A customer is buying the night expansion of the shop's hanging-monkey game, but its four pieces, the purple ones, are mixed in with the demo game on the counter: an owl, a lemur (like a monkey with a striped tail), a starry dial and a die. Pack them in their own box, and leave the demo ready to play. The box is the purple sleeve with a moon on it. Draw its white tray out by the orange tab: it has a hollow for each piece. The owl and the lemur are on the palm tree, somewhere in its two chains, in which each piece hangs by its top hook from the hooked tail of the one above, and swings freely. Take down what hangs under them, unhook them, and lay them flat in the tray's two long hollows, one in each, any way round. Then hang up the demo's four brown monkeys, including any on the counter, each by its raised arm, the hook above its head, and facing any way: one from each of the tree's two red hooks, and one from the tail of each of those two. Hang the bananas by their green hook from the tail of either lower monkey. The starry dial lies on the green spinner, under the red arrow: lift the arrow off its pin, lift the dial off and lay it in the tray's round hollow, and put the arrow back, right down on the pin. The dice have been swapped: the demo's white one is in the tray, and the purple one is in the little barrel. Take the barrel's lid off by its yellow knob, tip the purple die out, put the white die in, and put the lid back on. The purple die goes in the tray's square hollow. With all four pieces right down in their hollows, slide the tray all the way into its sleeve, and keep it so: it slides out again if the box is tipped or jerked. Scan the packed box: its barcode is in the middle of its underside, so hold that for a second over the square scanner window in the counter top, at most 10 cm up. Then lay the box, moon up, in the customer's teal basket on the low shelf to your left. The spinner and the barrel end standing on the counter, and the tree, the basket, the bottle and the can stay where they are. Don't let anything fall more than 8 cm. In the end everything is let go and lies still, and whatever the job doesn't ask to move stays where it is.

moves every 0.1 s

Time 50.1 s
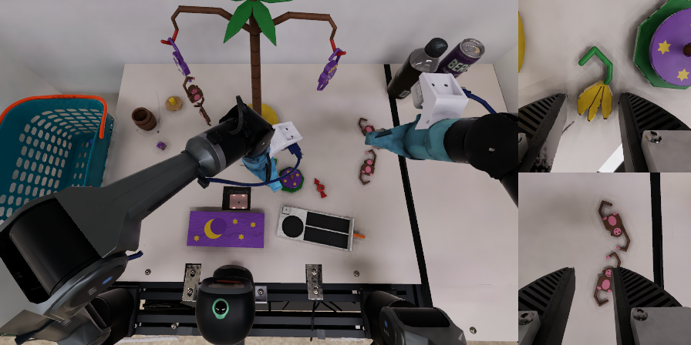C574 R561616302500591542600501498031 L496647296508600506552501415044

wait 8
L500491499
L500484499
L507476490500509498500
L514471482501518495500
L523474470502528492495
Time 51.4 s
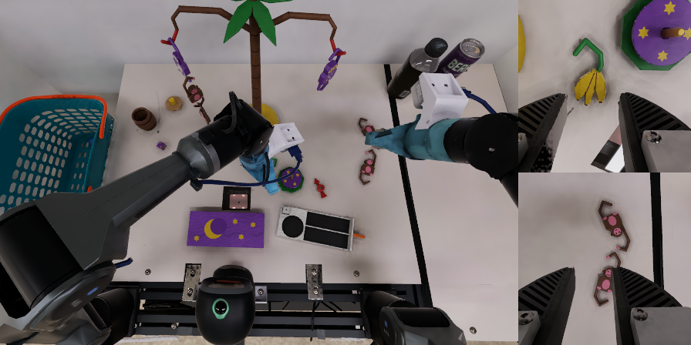C574 R561616302500591542600501498031 L496641292509599505542501409043

L529480459501533491495
L531488454501534490492
L531492455501533490492
L529497462502530490494
